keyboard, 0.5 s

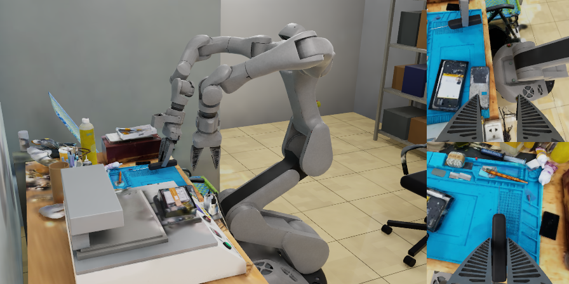R -220 766 1846, -27 95 -15, -47 1 88, 29. L -33 680 1598, -6 95 30, 97 -1 22, 76. Camera 814, 0 34 94, 100 0 0

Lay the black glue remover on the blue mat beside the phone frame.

R> d20 r6 s53 e2 x5
